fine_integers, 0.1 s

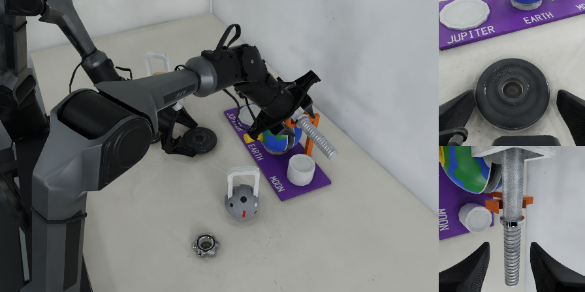R 511 -134 185, 64 -5 -76, 76 -5 65, 47. L 358 85 22, 67 -31 -67, -42 -91 0, 98. Camera 126 -558 669, 31 64 -71, 89 -45 -1
51112,-13389,18497,18600,17443,6298,4706,35802,8508,2199,26575,-5848,11824,9841

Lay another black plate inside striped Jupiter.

51105,-13392,18475,18613,17438,6299,4770,36920,8285,2112,26482,-5723,12011,9956
